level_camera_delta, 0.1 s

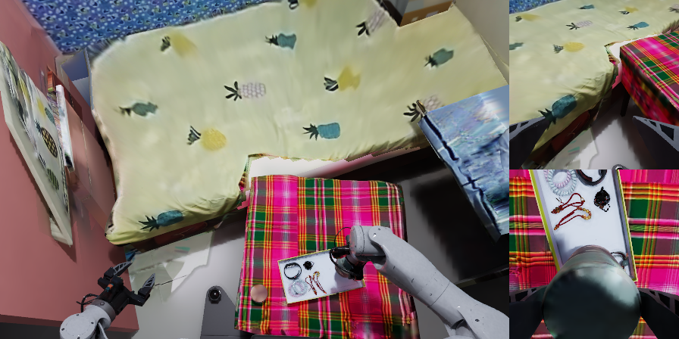R 302 1171 238, 0 100 -1, 4 1 100, 76. L -363 1107 197, 33 59 74, 91 2 -42, 79. Camera 1357, -1 90 44, 100 1 0

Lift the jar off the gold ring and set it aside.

R513484502501500500459
